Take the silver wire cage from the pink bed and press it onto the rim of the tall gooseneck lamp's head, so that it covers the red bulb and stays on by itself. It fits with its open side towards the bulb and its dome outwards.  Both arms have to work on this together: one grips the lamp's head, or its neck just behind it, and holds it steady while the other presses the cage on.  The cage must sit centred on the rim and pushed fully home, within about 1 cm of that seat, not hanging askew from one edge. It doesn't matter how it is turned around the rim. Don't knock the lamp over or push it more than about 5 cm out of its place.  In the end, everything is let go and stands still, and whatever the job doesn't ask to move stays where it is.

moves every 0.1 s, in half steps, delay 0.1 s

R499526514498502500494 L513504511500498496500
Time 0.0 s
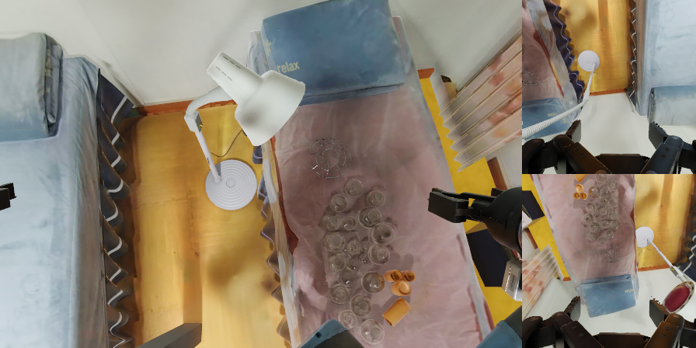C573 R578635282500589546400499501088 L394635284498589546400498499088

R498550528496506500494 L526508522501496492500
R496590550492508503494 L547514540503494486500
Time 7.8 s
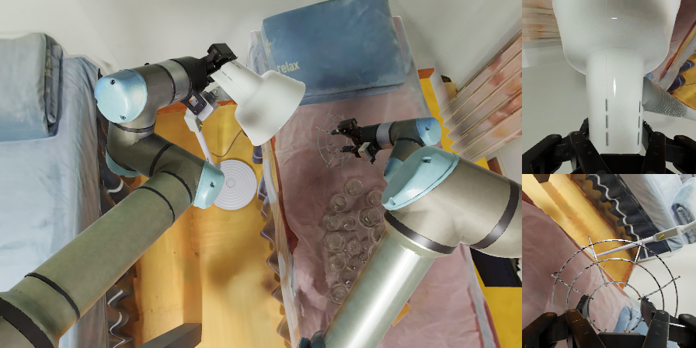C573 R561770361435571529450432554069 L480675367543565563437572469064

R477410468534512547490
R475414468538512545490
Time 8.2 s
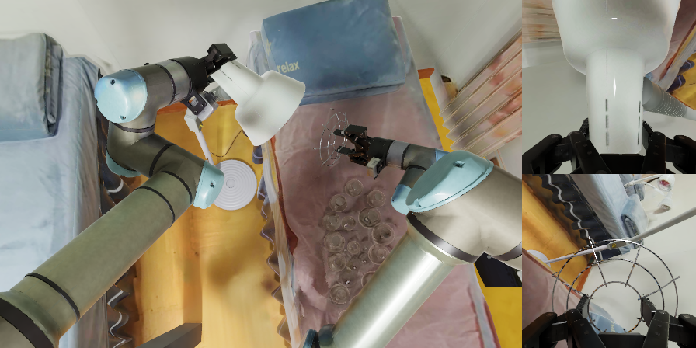C573 R557753356422540548477410538069 L480675367543565563437572469064

R469416460540510543490
R467414459542510543490
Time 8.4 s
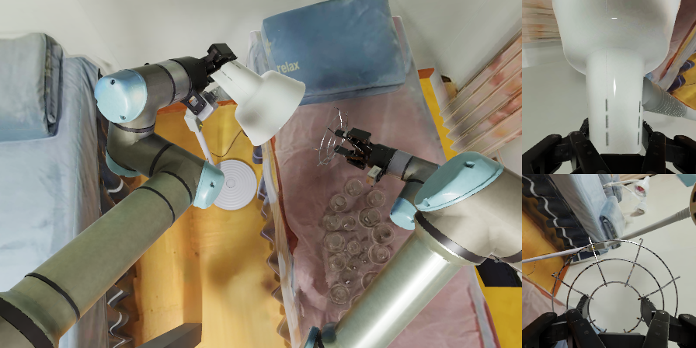C573 R554746352419523554491404527069 L480675367543565563437572469064

R462410457541508541490
R456404451539506541490
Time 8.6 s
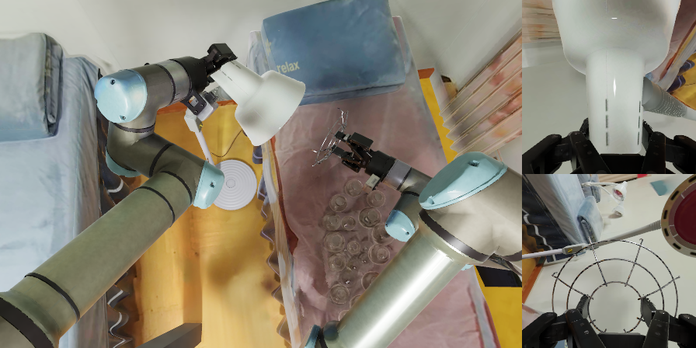C573 R551737348419504559505401514069 L480675367543565563437572469064

R450398450541504541490
R435388447538500543490
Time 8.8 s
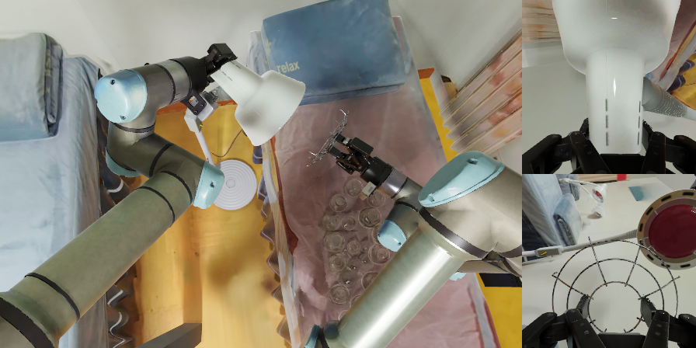C573 R546728344421486559518402501069 L480675367543565563437572469064

R426382450535498541490
R411384461527490534490
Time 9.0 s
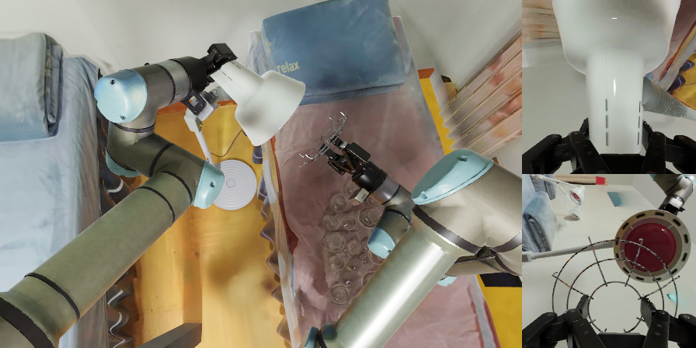C573 R540718339423469556531406490069 L480675367543565563437572469064

R406388474524486528490
R413412497516482519490
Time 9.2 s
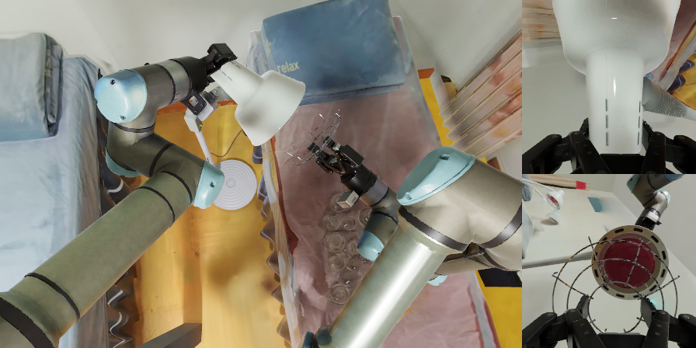C573 R531708337425458550540410484069 L480675367543565563437572469064

R429434510509484511490
R461466513502490504490
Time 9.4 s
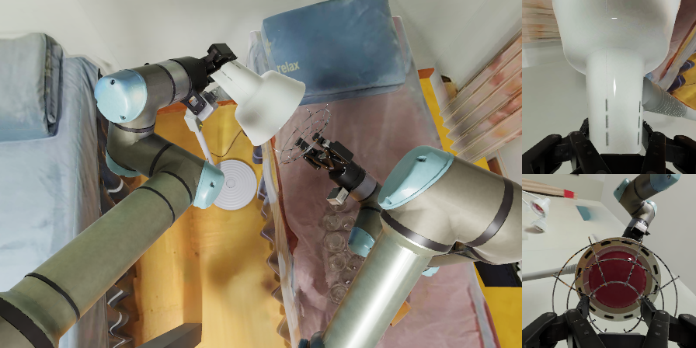C573 R524701337424452544545412483069 L480675367543565563437572469064

R484484503
hold
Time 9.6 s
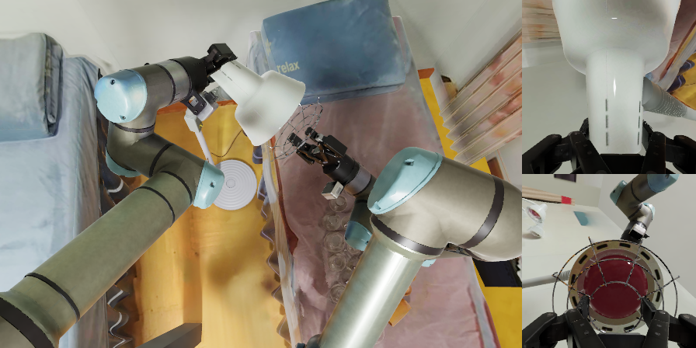C573 R522700338424452543546413484069 L480675367543565563437572469064

hold
hold
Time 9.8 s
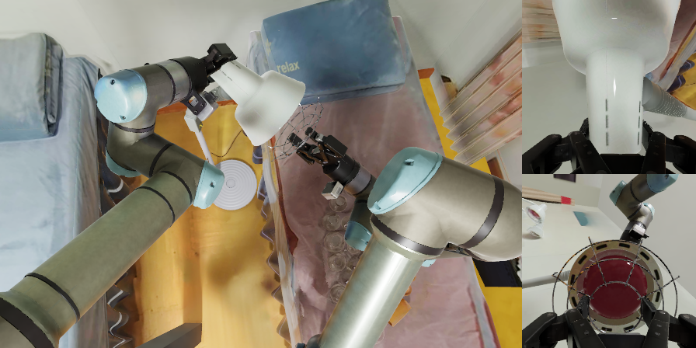C573 R522699338424452543546413484069 L480675367543565563437572469064

hold
R491490507
R479480512502498500490
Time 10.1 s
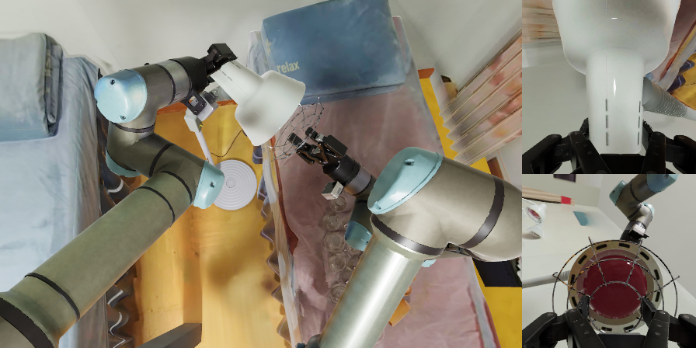C573 R522699338424452543546413484069 L480675367543565563437572469064

R469472517
R469472517
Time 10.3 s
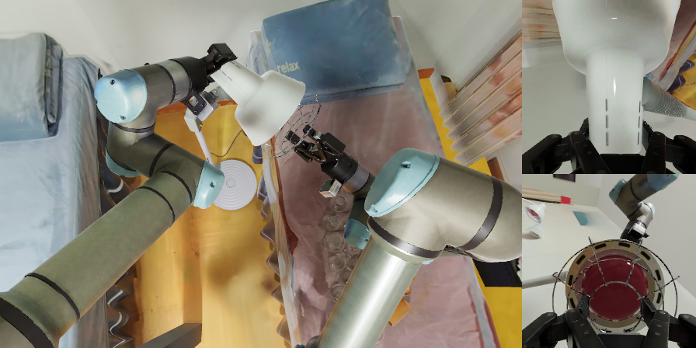C573 R519697339423451542546413484069 L480675367543565563437572469064

R475478514
R481484510
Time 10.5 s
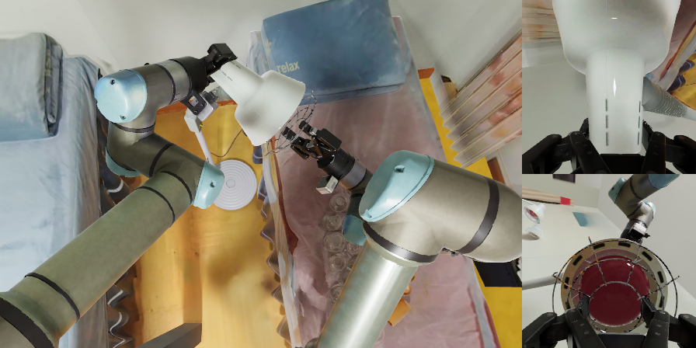C573 R517695341423451542546413484069 L480675367543565563437572469064

R487490507
R488490505
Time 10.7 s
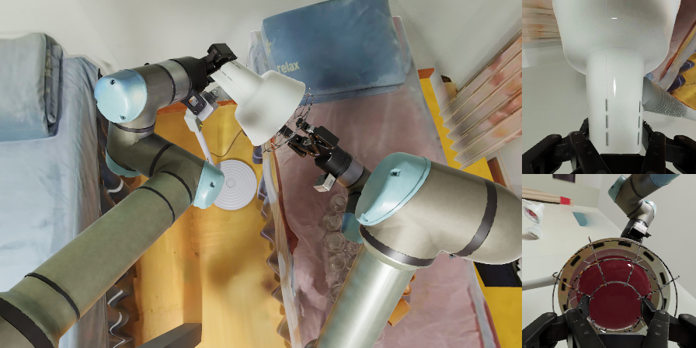C573 R516694341423451542546413484069 L480675367543565563437572469064

R490490505
R490490505
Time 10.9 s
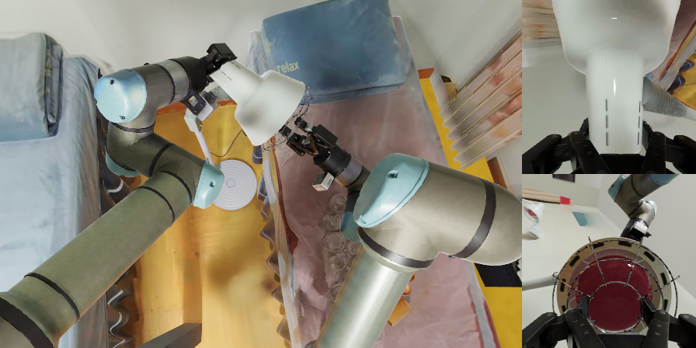C573 R515694342423451542546413484069 L479675367543565563437572469064

R492494505
R496496502
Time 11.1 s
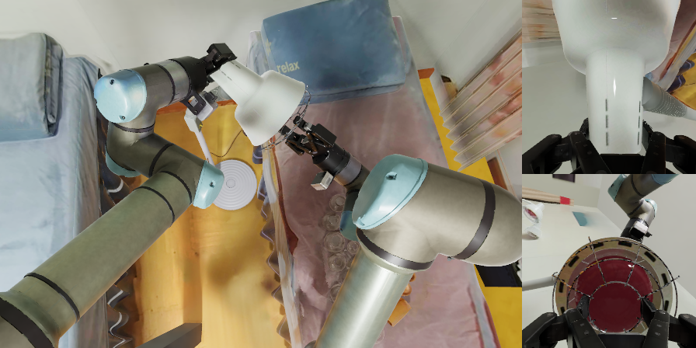C573 R514693342424452542546413484069 L479674367543565563437572469064

R496496500
R498496500 L504500498
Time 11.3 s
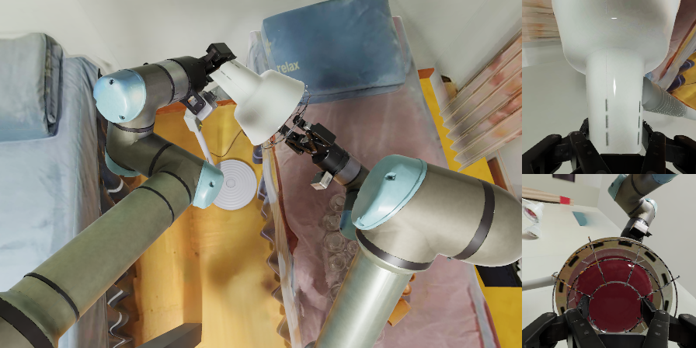C573 R514693342424452542546413484069 L479674367543565563437572469064

R498496500 L504500498
R498496500 L504500498
R498496500 L504500498
R498496500 L504500498
R498496500 L504500498
R498496500 L504500498
R498496500 L504500498
R498496500 L504500498
R498496500 L504500498
R498496500502500500514 L504500498500502500523
R498496500502500500513 L504500498500502500523
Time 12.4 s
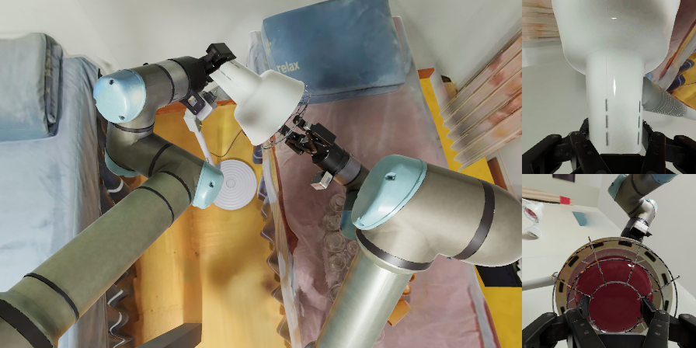C573 R514693342424452542546413484069 L479674367543565563437572469064

R498496500502500500513 L504500500500502500523
R498498500500498500505 L500510500498500502514
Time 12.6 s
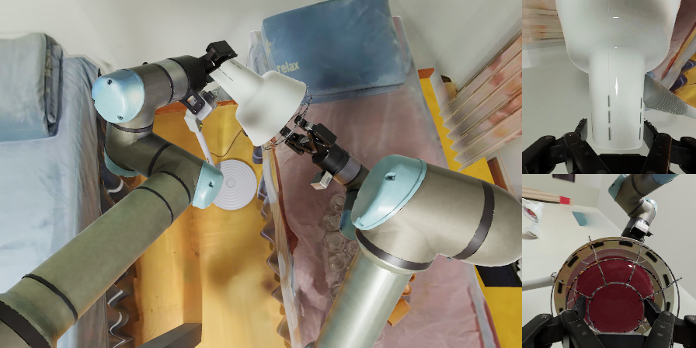C573 R514693342424451542546413483082 L479673367544564563438572470085

L500514500
L500516498
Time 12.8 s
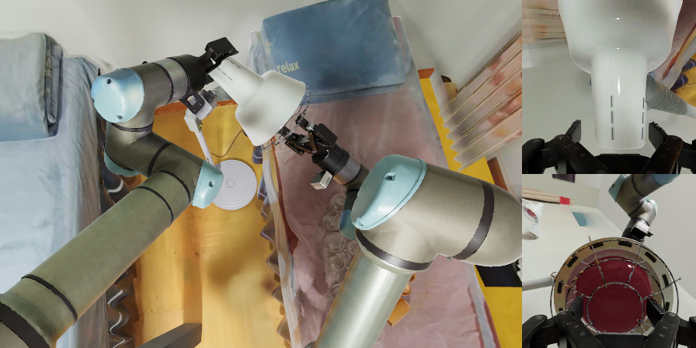C573 R514693342423451542547413484082 L480672367544564563438573471087

L500516498
L500516498
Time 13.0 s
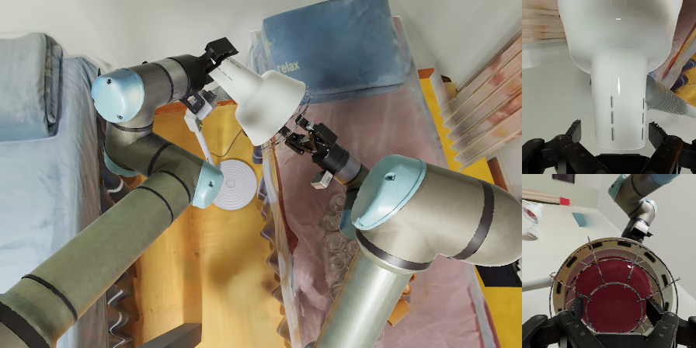C573 R514693342423451542547413484082 L480673367544564563437572471087

L498514500
L498510500
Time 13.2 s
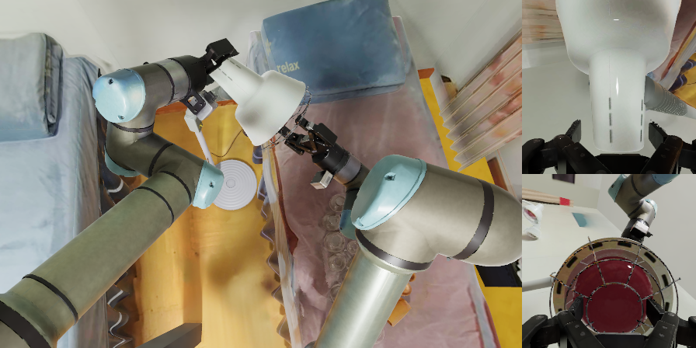C573 R514693342423451542547413484082 L480674367544564563437572470087

L498506500
hold
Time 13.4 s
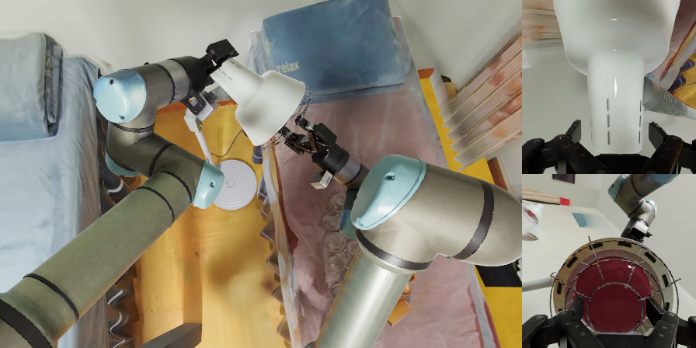C573 R514693342423451542547413484082 L480674367544565563437572470087

R506504498 L496500496
R510508495 L493494493
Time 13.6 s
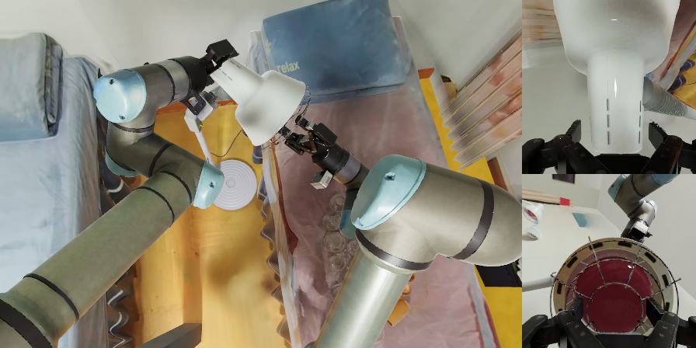C573 R514693342423451541547413484082 L480674366544565563437572470087

R521514488 L487484483
R529518486 L482474477
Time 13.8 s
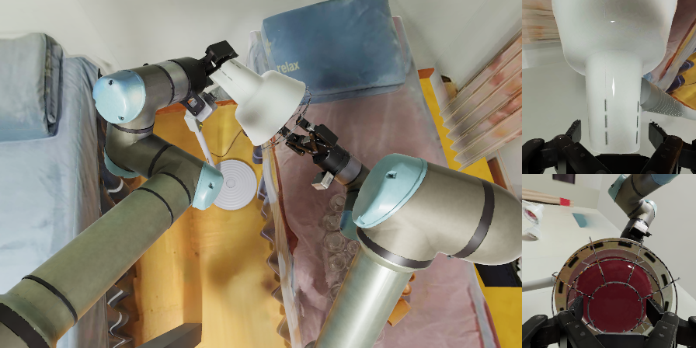C573 R515694341423451541546413484082 L479673365543565562437571470087

R544526476 L475462466
R554532472 L471452458
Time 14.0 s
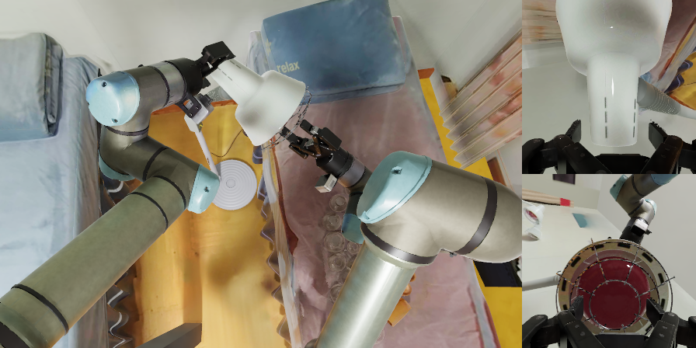C573 R519696340423451541546413484082 L477671363543565562437571470087

R562538467 L464444451
R564540467 L464444449
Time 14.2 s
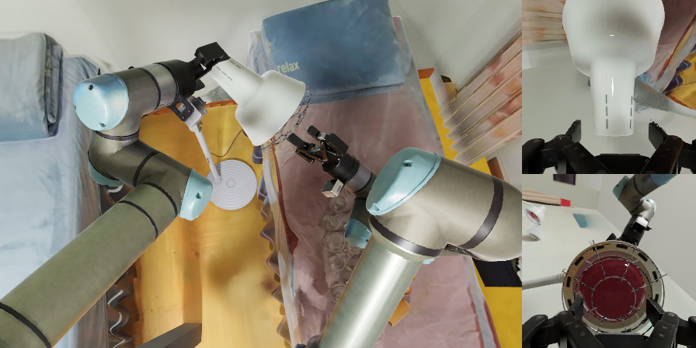C573 R524699337423451541546413484082 L474666358543565562437571470087

R552534472 L469454458
R540526479 L477464468
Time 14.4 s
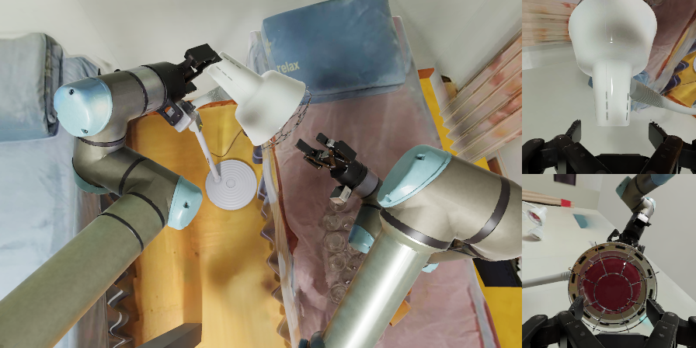C573 R530703334423451541547413484082 L471661354543565562437571470087

R521512490 L487482485
R510506497 L495490492
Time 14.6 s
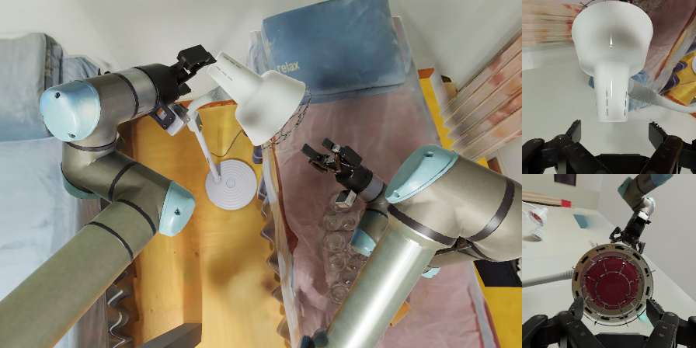C573 R532704332423451541547413484082 L469659352543565563437571470087

hold
hold
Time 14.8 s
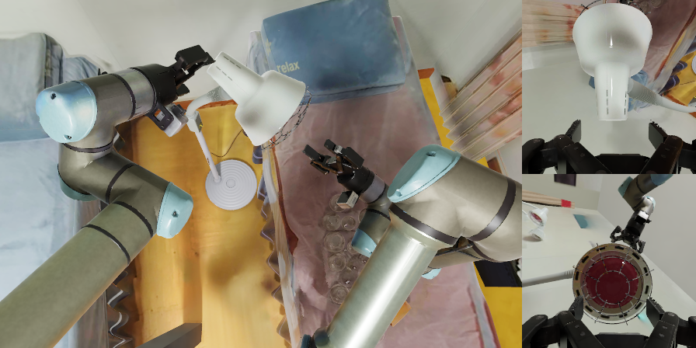C573 R532704332423451541547413484082 L469659352543565563437571470087

hold
hold
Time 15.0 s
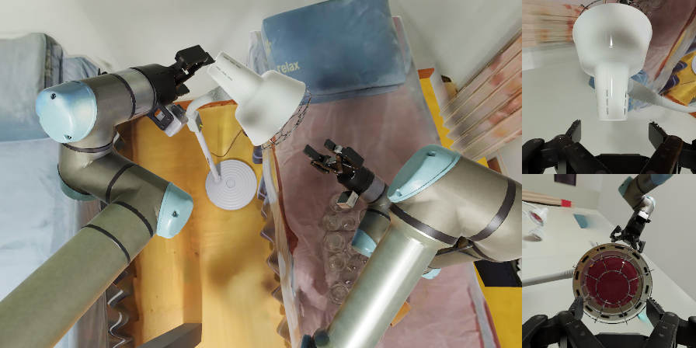C573 R532704332423451541547413484082 L469659352543565563437571470087

hold
hold
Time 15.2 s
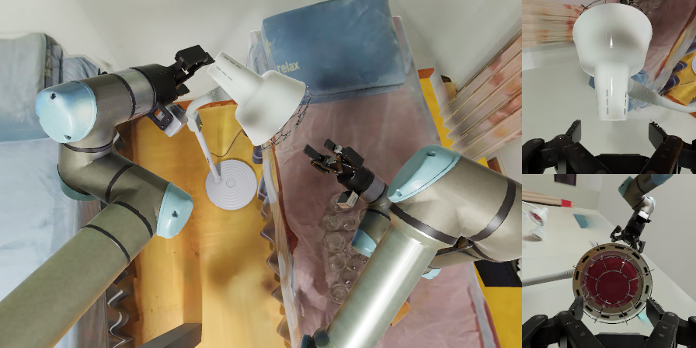C573 R532704332423451542547413484082 L469659352543565563437571470087

hold
hold
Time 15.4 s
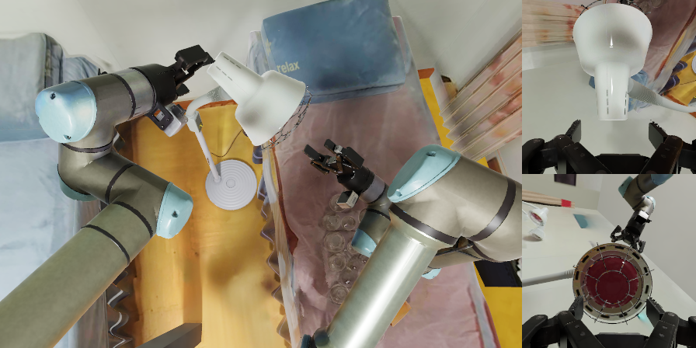C573 R532704332423451542547413484082 L469659352543565563437571470087

hold
hold
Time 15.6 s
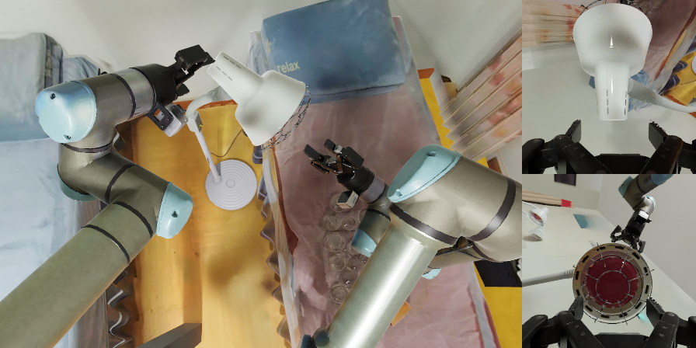C573 R532704332423451542547413484082 L469659352543565563437571470087

hold
hold
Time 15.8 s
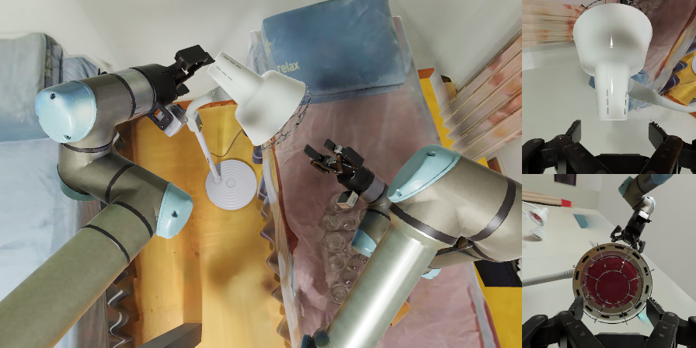C573 R532704332423451542547413484082 L469659352543565563437571470087

done
